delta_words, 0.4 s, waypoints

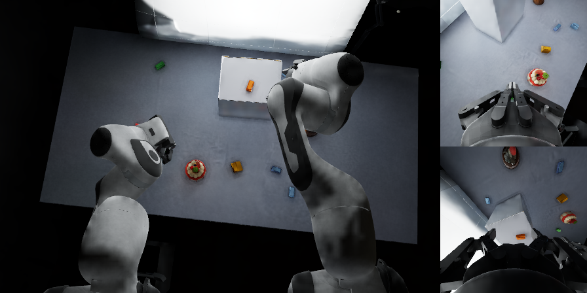R 163 1087 416, -34 91 24, -52 3 -85, 85. L -155 1210 272, 38 91 18, 46 -1 -89, 1. Camera 1308, 0 98 21, 100 0 0

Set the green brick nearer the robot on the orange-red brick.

R right 27 down 10 near 24 tipnear 1 cw 7 tipleft 2 close 1 L left 30 down 20 near 12 tipaway 1 cw 1 open 40
